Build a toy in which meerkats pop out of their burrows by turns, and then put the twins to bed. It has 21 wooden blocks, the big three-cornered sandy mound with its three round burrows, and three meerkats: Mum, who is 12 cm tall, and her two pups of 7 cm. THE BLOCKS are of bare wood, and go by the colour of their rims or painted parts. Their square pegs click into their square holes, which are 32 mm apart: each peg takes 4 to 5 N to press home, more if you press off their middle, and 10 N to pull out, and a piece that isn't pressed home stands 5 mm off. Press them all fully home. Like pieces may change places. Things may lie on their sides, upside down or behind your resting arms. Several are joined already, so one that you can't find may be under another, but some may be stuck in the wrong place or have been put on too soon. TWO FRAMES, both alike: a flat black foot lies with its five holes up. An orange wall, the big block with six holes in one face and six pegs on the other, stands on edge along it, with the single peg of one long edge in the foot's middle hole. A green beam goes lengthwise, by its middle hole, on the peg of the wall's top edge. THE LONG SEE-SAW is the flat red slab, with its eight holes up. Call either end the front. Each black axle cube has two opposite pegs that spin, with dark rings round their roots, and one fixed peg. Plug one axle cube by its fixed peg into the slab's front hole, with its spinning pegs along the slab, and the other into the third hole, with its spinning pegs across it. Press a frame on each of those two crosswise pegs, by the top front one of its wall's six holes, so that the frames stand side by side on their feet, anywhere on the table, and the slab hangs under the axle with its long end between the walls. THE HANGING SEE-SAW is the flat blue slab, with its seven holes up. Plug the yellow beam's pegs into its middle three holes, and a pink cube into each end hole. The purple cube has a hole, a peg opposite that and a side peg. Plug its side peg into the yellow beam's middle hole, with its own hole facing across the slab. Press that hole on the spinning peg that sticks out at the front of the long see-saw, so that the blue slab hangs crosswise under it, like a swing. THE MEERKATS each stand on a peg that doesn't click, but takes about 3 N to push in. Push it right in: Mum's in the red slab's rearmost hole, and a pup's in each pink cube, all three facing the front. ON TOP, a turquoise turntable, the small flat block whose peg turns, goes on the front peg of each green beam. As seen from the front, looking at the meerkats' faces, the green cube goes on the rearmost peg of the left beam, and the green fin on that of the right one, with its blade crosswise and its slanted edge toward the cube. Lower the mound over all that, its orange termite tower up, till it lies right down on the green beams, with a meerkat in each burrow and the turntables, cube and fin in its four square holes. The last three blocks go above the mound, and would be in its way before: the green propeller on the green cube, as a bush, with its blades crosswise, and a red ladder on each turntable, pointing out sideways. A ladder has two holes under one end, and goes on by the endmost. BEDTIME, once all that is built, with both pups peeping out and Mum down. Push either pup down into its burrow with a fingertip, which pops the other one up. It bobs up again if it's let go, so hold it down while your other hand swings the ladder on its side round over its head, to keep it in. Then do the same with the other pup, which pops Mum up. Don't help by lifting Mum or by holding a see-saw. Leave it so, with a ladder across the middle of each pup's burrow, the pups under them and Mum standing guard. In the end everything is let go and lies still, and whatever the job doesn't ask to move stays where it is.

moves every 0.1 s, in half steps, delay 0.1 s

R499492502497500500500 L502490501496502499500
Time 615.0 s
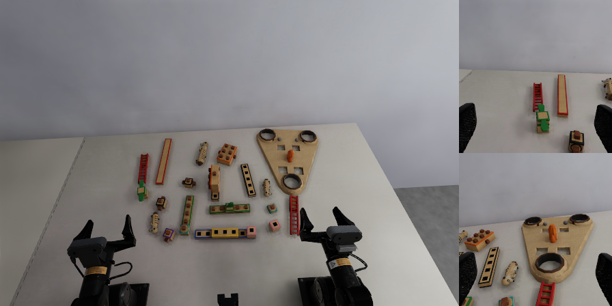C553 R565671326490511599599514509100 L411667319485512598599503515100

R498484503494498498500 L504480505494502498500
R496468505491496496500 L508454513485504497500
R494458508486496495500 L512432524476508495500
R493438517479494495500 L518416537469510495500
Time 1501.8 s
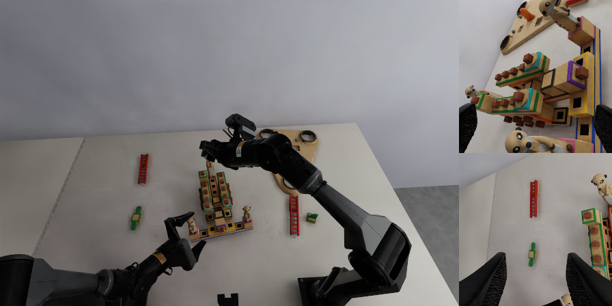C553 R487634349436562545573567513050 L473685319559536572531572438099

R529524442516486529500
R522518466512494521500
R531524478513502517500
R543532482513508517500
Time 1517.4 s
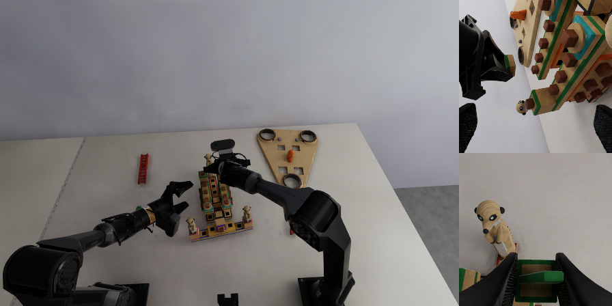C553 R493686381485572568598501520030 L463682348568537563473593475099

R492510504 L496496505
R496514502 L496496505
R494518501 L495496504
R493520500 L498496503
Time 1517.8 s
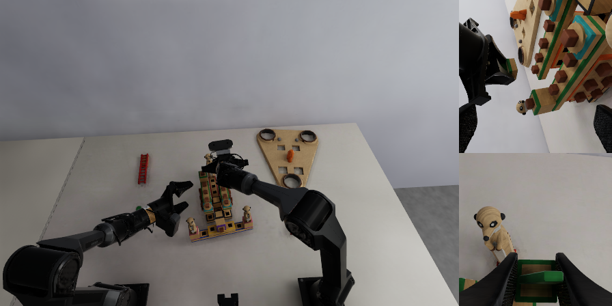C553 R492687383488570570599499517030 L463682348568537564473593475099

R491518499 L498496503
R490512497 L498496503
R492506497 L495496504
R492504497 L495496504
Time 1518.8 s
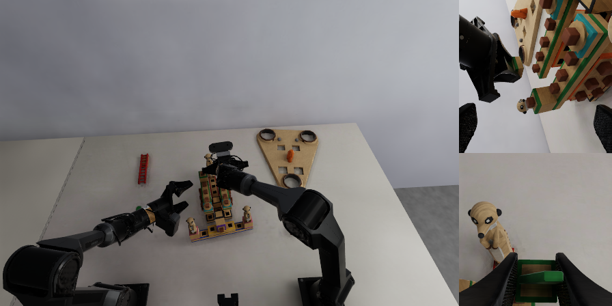C553 R492689383489570570599499517030 L463682348568536564473593475099

R492502497
R491502496
R490502497
R491502499
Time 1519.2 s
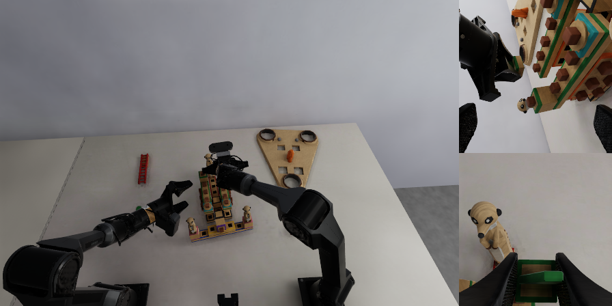C553 R492689383489570570599499517030 L463682348568536564474593475099

R489504492
R485508487
R483510483
R483510483
R484512484500496500490
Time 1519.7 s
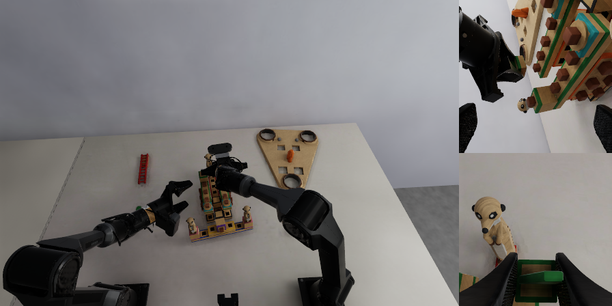C553 R491690381489570570599499517030 L463682348568536564474593475099

R486512485
R484512484
R483512486
R485508489
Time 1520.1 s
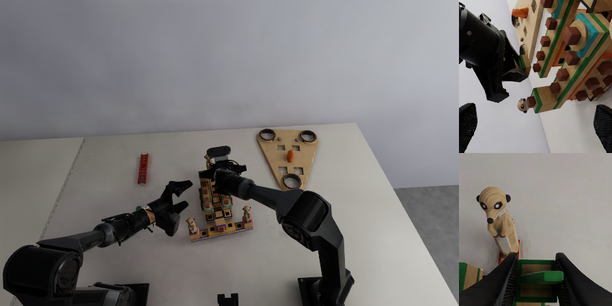C553 R490691379488570570598499517030 L463682348568536564474593475099

R489506492
R492506494
R491504496
R491504496
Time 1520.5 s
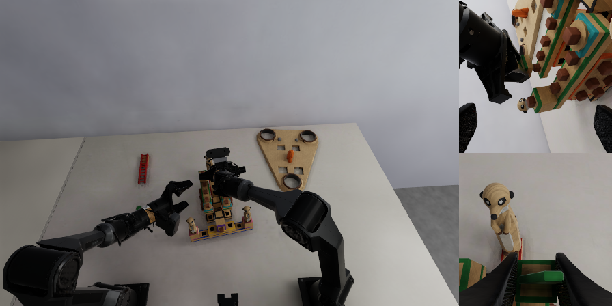C553 R489692379488570570598499517030 L463682348568536564474593475099

R491504496
R491504496
R491504496
R491504496
R492502497
R496502499
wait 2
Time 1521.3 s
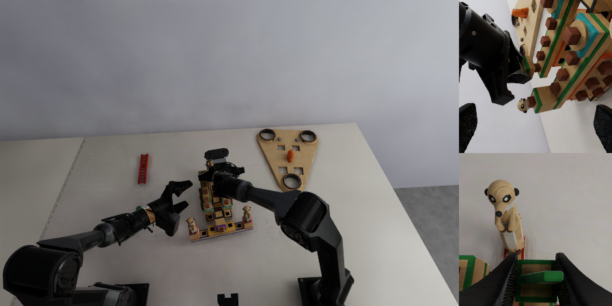C553 R488693378488570570598499519030 L463682348568536564474593475099

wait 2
R500502503
R500504503499498502490
R502508504
R502510504
R506514505
R508514506
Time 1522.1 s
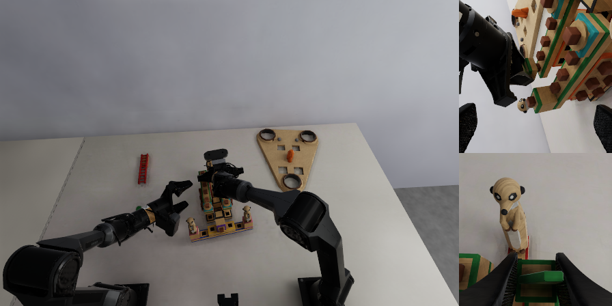C553 R487693378486570570598500520031 L463682348568536564474593475099

R508510506
R508510503
R508510503
R509510501
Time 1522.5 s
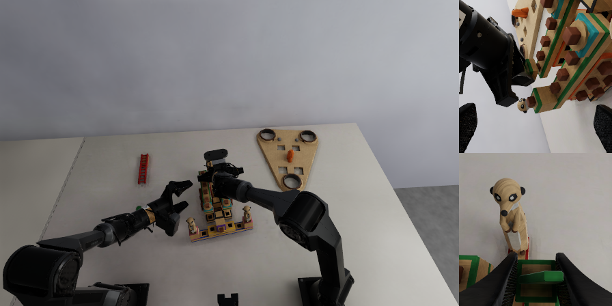C553 R487694379485570570598500521031 L463682348568536564474593475099

R509510501
R509510501
R509510501
R509510501
R509508501
R507508500
R507508500
R507508500
R507508500
R516508499495506496490
R524510500493510493490
R529510501493510493490
R530510502496508492490
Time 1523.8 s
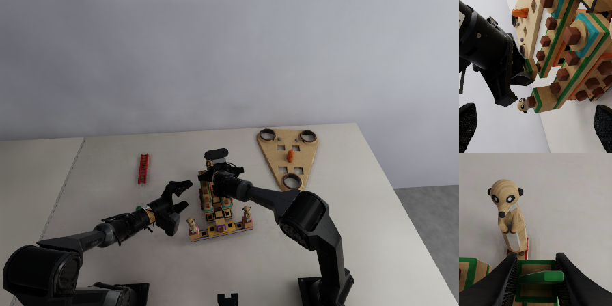C553 R487694379485570570598500521031 L463682348568536564474593475099

R526510501497506493490
R520506500498504496490
R517504500498504496490
R517502500498504496490
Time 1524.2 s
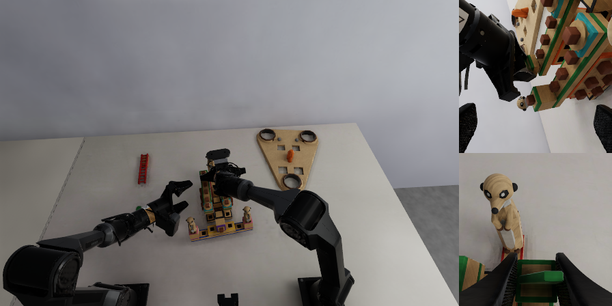C553 R489695379487571569598499519031 L463682348568536564474593475099

R511502498
R504502498498502499490
R498502496
R494504495499500502490
R492504494
R494504495
R498504496
R498504496
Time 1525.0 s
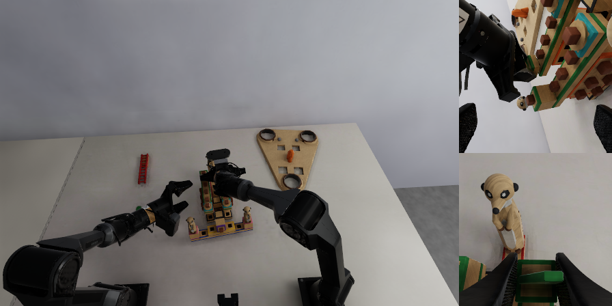C553 R489695379487571569598500518031 L463682348568536564474593475099

R498504496
R498504496
R498504496
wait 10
R504514495498502499490
R509526491
R513542485492504497490
R517558480489506495490
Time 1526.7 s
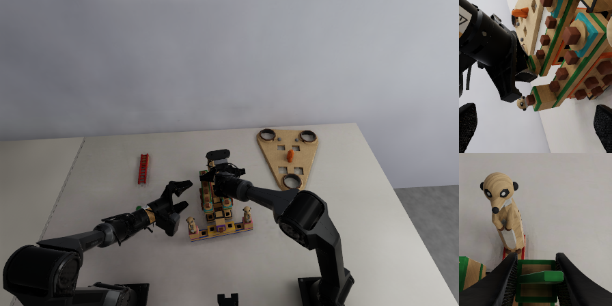C553 R489696379488571569599500517031 L463682348568536564474593475099

R521560478486506492490
R522562476485508494490
R521560478486506495490
R521560478486506495490
R510528490495502496490
R499498502503498500490
hold
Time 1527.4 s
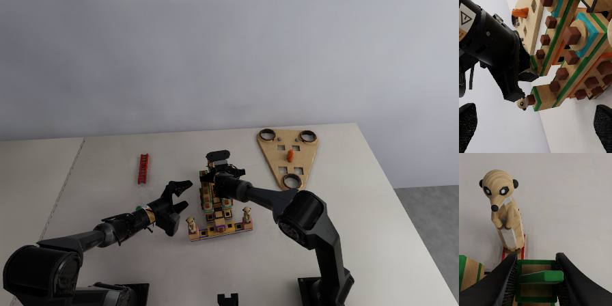C553 R489697379488571569598500517031 L463682348568536564474593475099

R502508497
R507508497
R507508497
R504508498
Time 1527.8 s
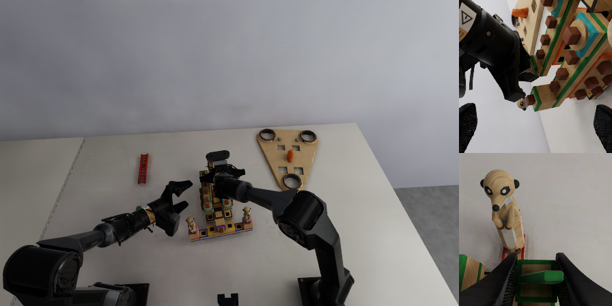C553 R489697379488571570598499518031 L463682348568536564474593475099

R507508497
R507508497
R504508498
R505508496
R507508497
R505508496
R507508497
R507508497
R505508496498500499520
R505508496498500499520
R504508498498500499516
R502492504
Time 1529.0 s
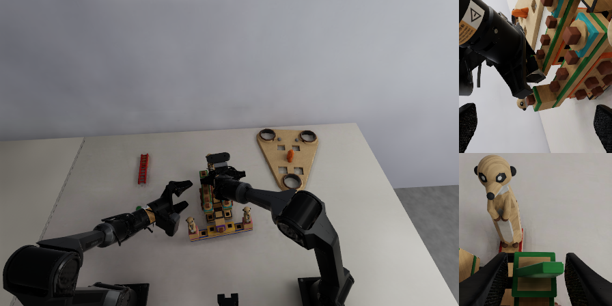C553 R489699378489572569598498518047 L463682348568536564474593475099

R500480507
R499478509
R499478509
R499476509
R499476509
R499476509
R499476509
R499476509
R499478509
R498480506
R496482505
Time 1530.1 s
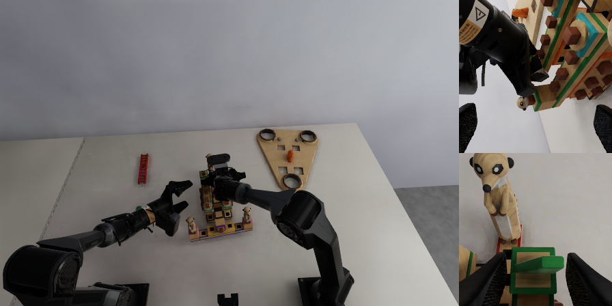C553 R490701377490573568598498517049 L463682348568536564474593475099

R496484505
R496484505
R496484505
R496484505
R496484505
R496484505
R496488505
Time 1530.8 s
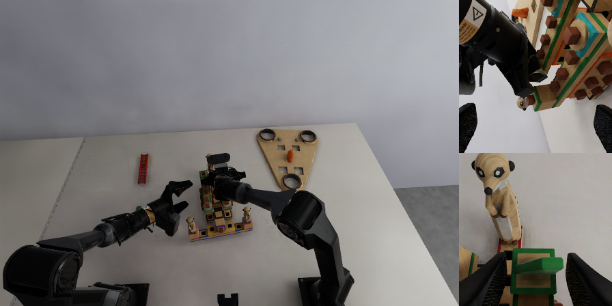C553 R490700377489572568598498517049 L463682348568536564474593475099

R498492503
R500496503
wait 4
R501486496
R502472487503498500500
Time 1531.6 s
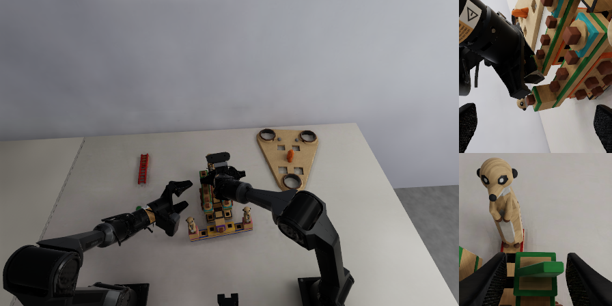C553 R489698378488572569598499518049 L463682348568536564474593475099

R505460472
R511460461
R519460467498506499500
R531460481498512496500
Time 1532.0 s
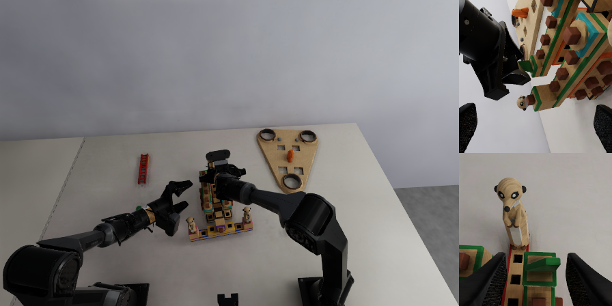C553 R489690375485569570598501520049 L463682348568536564474593475099

R545458505496518495500
R551456522495520494500
R560456536492522497500
R570460540490524497500
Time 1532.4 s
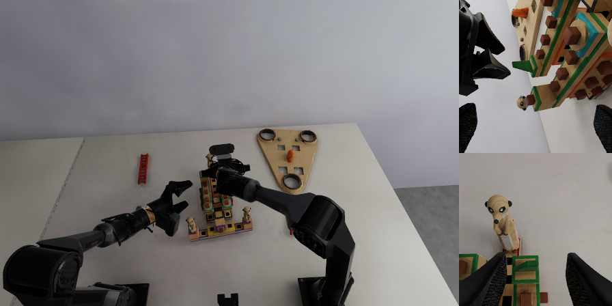C553 R494682376491570571599500512049 L463682348568536564474593475099

R563470536490522497500
R566494535490524497500
R569514537490524497500
R574528541487526498500
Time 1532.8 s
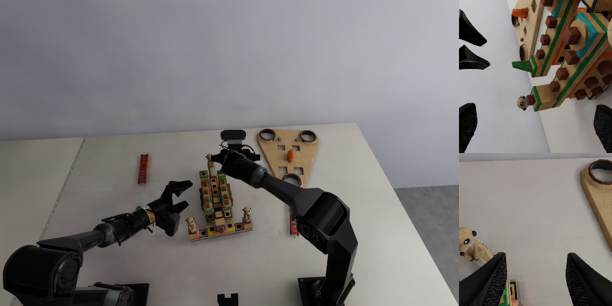C553 R504676384500572569600501500049 L463682348568536564474593475099

R577540540487526498500
R578548536487526498500
R578550536487526498500
R551540522488518499500
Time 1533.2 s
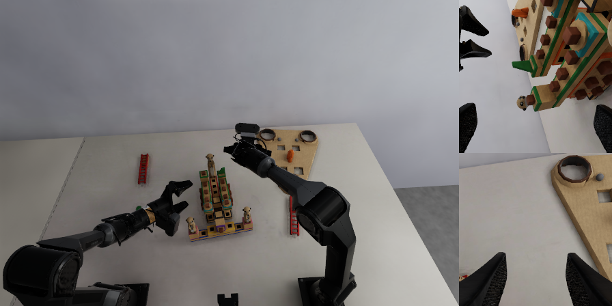C553 R516679391508575565599501486049 L463682348568536564474593475099

R553538519488518499500
R562540520488520499500
R571546524487524501500
R554540517488518499500
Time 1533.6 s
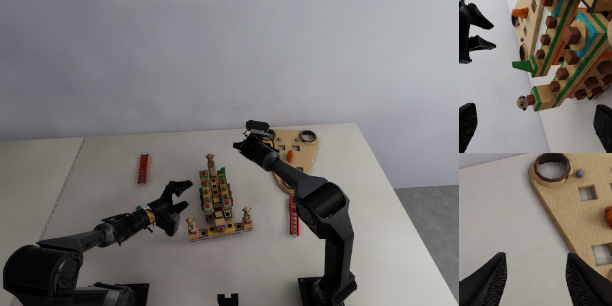C553 R525683396514578561597501476049 L463682348568536564474593475099

R557540514488518499500
R564542514488520499500
R573548518487524501500
R556540511490518500500
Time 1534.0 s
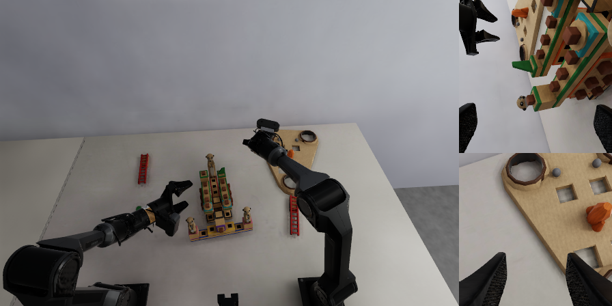C553 R535687400519580557594501466049 L463682348568536564474593475099

R559540508490520500500
R564542507489522502500
R575548509488524503500
R558540505489520502500
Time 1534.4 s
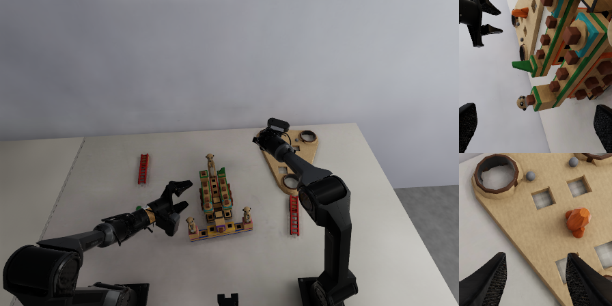C553 R545691403524582553590501457049 L463682348568536564474593475099

R553538501490518500500
R547538499492516501500
R546538498490516503500
R544536500490516503500
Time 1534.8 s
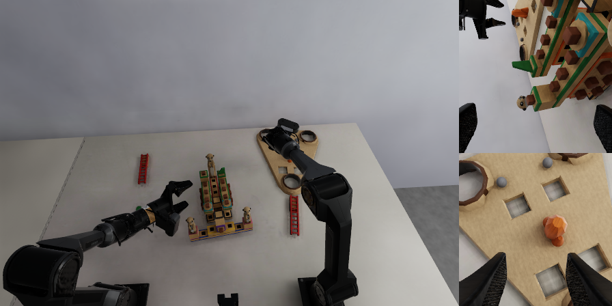C553 R554695405528583548586500450049 L463682348568536564474593475099

R534534500493514503500
R524528498493510503500
R514528498494506501500
R510530500494504501500
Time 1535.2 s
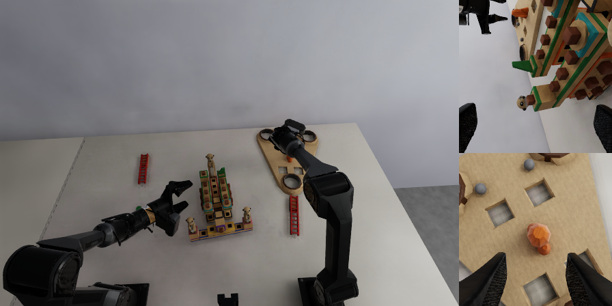C553 R560698405529584545584500445049 L463682348568536564474593475099

R506532502494504501500
R506532505
R506530505
R505528504
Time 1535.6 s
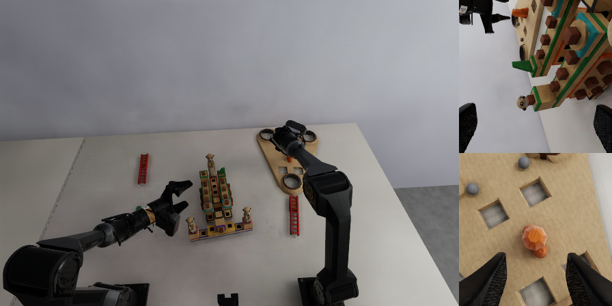C553 R561700406530585543583499444049 L463682348568536564474593475099

R500524503
R499518502
R500516500
R500514500
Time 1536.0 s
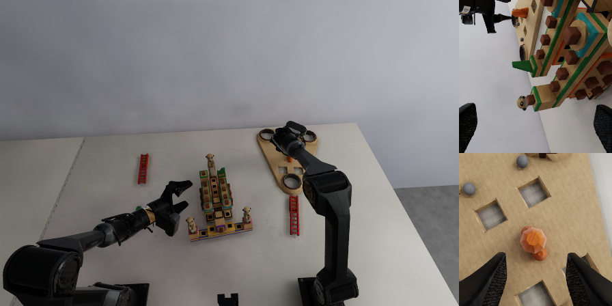C553 R562702407530585543583499444049 L463682348568536564474593475099

R498516499
R498514499
R498516499
R498516499
R498514499
R498514499
R498516499
R498516499
R498516499
R497526500
R495536504496500502500
R500544510
R507548515
R510548517
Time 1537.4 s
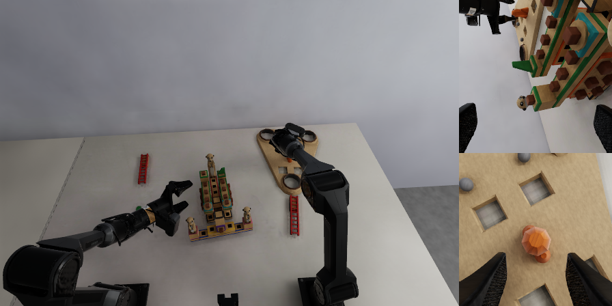C553 R562706408529586542583499444049 L463682348568536564474593475099

R511544515
R509536514
R507524510
R506520509
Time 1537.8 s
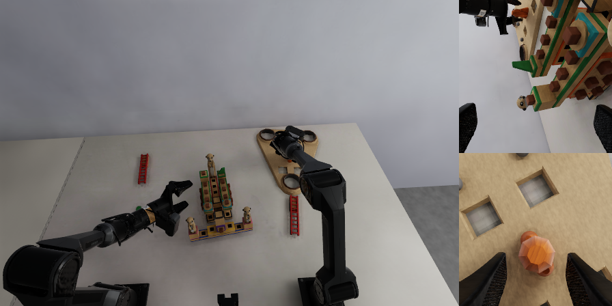C553 R563712410529586542583499444049 L463682348568536564474593475099

R507520507
R507522507
R507520507
R507518507
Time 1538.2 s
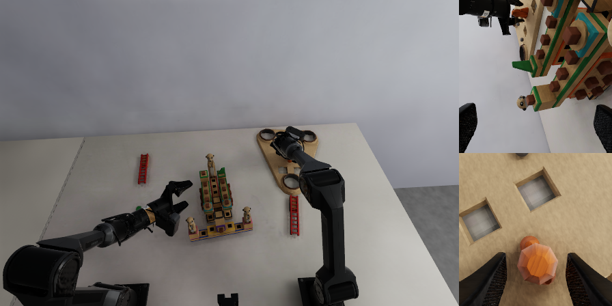C553 R564715411529586542583500444049 L463682348568536564474593475099

R507518507
R505516504
R503512502
R503508500
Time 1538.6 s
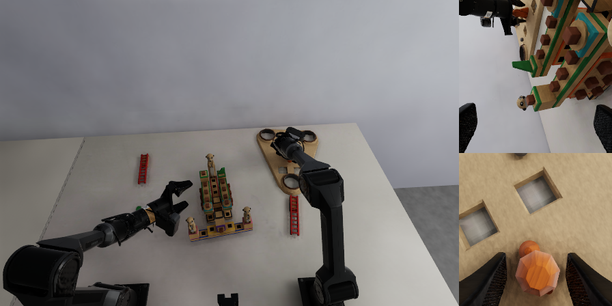C553 R564716412529586542583500444049 L463682348568536564474593475099

R503508500
R503508500
R503508500
R503508500
R503508500
R503506500
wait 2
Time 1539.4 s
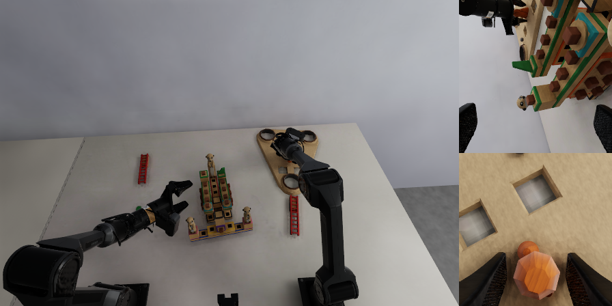C553 R565717412529586541583499444049 L463682348568536564474593475099

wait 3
R500496500
R501492498
R501488498
R502484497
R502484497
R502486497
R502486497
R500486497
R500486497
R501486496
R501488496
R501488496
R501488496
R501488496
R501488496
R501488496
R501488496
R501490496
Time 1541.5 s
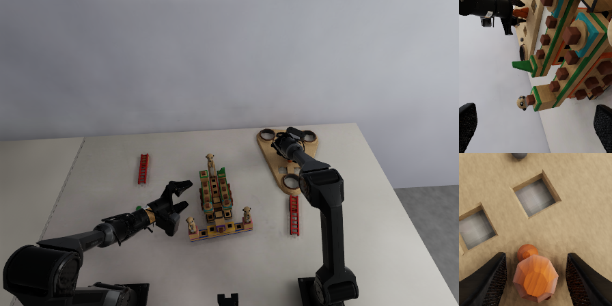C553 R565716413529586542583499444049 L463682348568536564474593475099

R501494496
hold
hold
R500504497
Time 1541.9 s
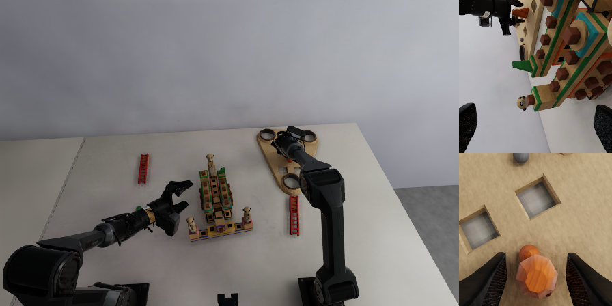C553 R565715413529586543583500444049 L463682348568536564474593475099

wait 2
R500502497498502499460
R500502497498502499460
R500502500500502500466
R500502500500500500474
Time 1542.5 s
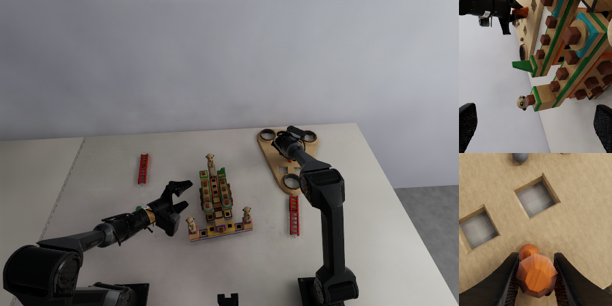C553 R565715412529586542583499444028 L463682348568536564474593475099

R500502500500500500474
R498502499500500500474
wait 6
R501494498
R501484498
R500466497
R500448497
R500436493493488500490
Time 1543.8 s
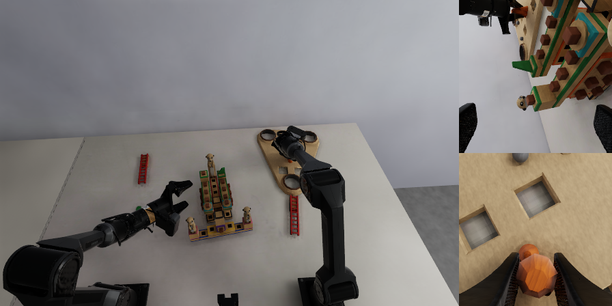C553 R565714411529587540582498443028 L463682348568536564474593475099

R498430489491474499490
R496436485488462499490
R497450480486458499490
R495462477484454501490
